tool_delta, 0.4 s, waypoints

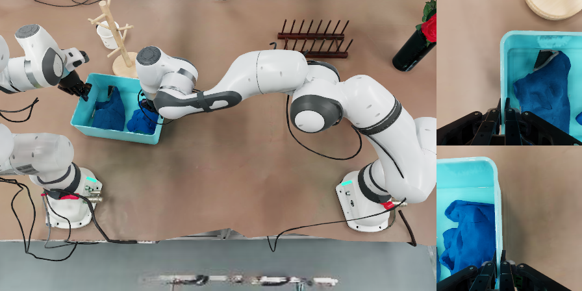R -211 1017 552, -7 100 1, 99 7 -14, 5. L -517 1015 627, 7 100 -2, 99 -7 -14, 5. Camera 1094, 1 92 39, 100 -1 0

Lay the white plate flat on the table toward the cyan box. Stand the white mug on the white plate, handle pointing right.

R502500500500501501537 L501500497500501500537
